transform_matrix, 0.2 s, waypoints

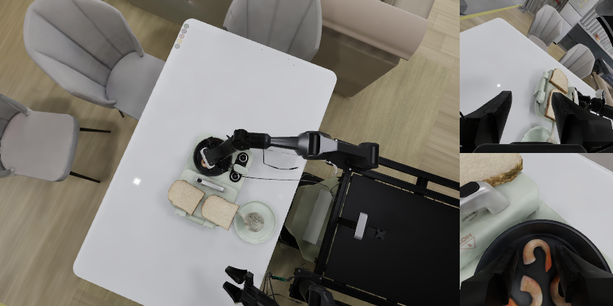R 589 -22 72, 45 52 -73, 75 -66 -1, 48. L 345 319 234, 88 -5 -47, 23 -83 50, 56. Camera 465 22 1137, 5 -11 -99, -92 -39 0
right matrix: 0.490 0.749 0.447 0.589 0.540 -0.663 0.519 -0.022 0.685 -0.013 -0.729 0.072; gripper: 0.048
left matrix: 0.415 0.227 0.881 0.345 0.551 -0.833 -0.045 0.319 0.723 0.505 -0.471 0.234; gripper: 0.056

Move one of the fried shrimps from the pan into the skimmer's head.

right matrix: 0.474 0.753 0.456 0.594 0.535 -0.657 0.531 -0.020 0.699 -0.008 -0.715 0.066; gripper: 0.049
left matrix: 0.415 0.233 0.879 0.346 0.559 -0.828 -0.044 0.318 0.718 0.510 -0.474 0.235
